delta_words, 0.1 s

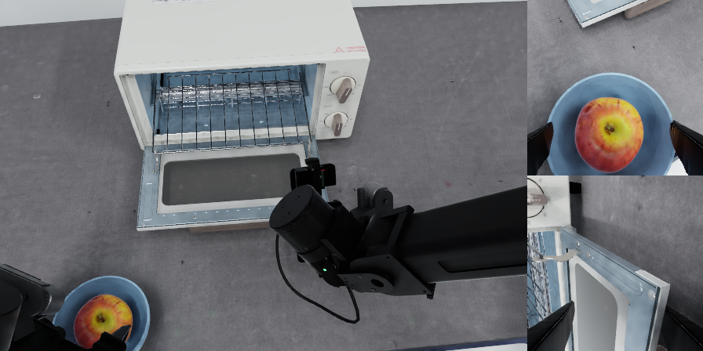R 62 556 347, -13 59 80, 10 81 -58, 63. L -205 511 157, 25 76 60, 92 1 -39, 89. Camera 605, 0 82 58, 100 0 0

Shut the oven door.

R right 0 tipaway 0 close 1 L left 6 up 37 near 13 tipnear 1 tipleft 1 open 2
